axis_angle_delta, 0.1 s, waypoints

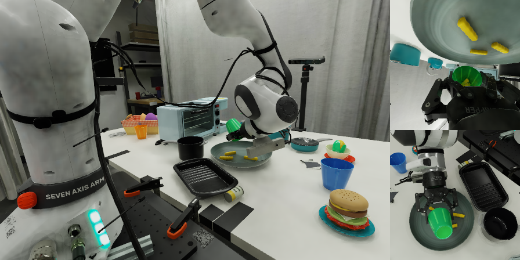R 615 46 91, 49 74 -46, -87 48 -14, 79. Camera -58 -390 337, 67 70 -26, 71 -70 -6

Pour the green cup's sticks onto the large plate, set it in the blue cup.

position: 0.0 0.0 0.0; rotation: 0.90 0.17 0.40 0.4; gripper: 3.8
